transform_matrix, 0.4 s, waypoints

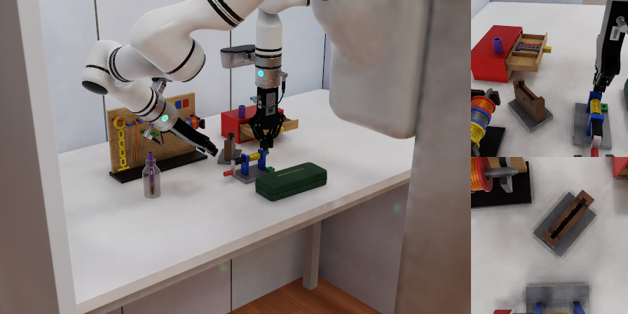R 329 -1 73, 0 0 -100, -6 -100 0, 10. L 353 149 91, 9 -74 -67, -99 -12 0, 26. Camera -631 852 578, 72 -57 -39, -62 -78 0
right matrix: 0.998 -0.058 -0.002 0.329 -0.058 -0.998 0.002 -0.001 -0.002 -0.002 -1.000 0.073; gripper: 0.010
left matrix: 0.077 -0.993 0.087 0.353 -0.666 -0.116 -0.737 0.149 0.742 -0.001 -0.670 0.091; gripper: 0.026

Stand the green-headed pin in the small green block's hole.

right matrix: 0.998 -0.062 0.001 0.325 -0.062 -0.998 0.005 0.000 0.001 -0.005 -1.000 0.095; gripper: 0.000
left matrix: 0.077 -0.993 0.088 0.353 -0.666 -0.117 -0.737 0.150 0.742 -0.002 -0.671 0.091
